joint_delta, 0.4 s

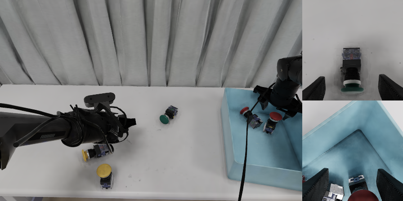R joints -10 132 -106 -15 55 43, 501 -438 71, 23 -26 -94, -74 -67 0, 61. L joints -37 117 -70 64 36 -102, 436 118 70, 67 17 -73, 25 -97 0, 65. Camera 4 -11 556, 75 -1 -66, -1 -100 1

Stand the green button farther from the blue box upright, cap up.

R502473464509560484501 L513528486518489487501
